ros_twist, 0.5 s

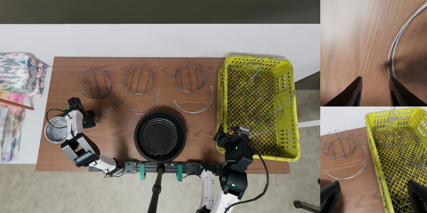R 214 -316 340, 79 -24 -57, -29 -96 0, 90. L 271 436 59, -12 1 -99, 97 21 -12, 36. Camera 149 -1 1102, 22 1 -98, 2 -100 -1

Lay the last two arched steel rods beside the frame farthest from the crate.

right_twist: {linear: {x: 0.000, y: 0.000, z: 0.000}, angular: {x: 0.00, y: 0.00, z: 0.00}}
right_gripper: {position: 0.091}
left_twist: {linear: {x: -0.018, y: -0.014, z: 0.140}, angular: {x: 0.00, y: -0.01, z: 0.01}}
left_gripper: {position: 0.091}
